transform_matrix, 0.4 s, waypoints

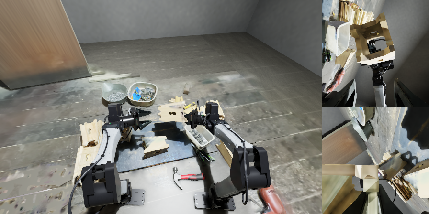R 378 -56 221, 38 86 -35, -58 -7 -81, 11. L 327 128 273, 41 -90 -18, 42 1 91, 53. Camera -121 55 862, 67 1 -75, 4 -100 2
right matrix: 0.719 -0.580 0.382 0.378 -0.511 -0.069 0.857 -0.056 -0.471 -0.811 -0.346 0.221; gripper: 0.011
left matrix: 0.810 0.423 0.408 0.327 0.445 0.012 -0.896 0.128 -0.383 0.906 -0.178 0.273; gripper: 0.053

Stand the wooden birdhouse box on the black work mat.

right matrix: 0.851 -0.433 0.296 0.376 -0.333 -0.011 0.943 -0.039 -0.405 -0.901 -0.154 0.253; gripper: 0.000
left gripper: 0.052
